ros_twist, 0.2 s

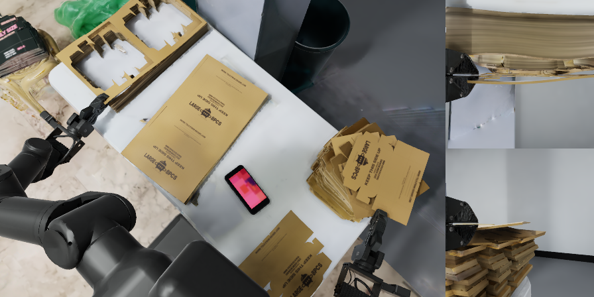R 523 -248 151, 96 27 -10, -10 -3 -99, 3. L 222 666 89, 99 16 -5, 5 1 100, 3. Camera 152 38 1095, 20 19 -96, 69 -73 0

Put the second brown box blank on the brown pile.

right_twist: {linear: {x: 0.012, y: 0.002, z: 0.010}, angular: {x: -0.16, y: 0.67, z: 0.00}}
right_gripper: {position: 0.018}
left_twist: {linear: {x: 0.024, y: 0.001, z: 0.007}, angular: {x: -0.15, y: 0.90, z: 0.00}}
left_gripper: {position: 0.018}
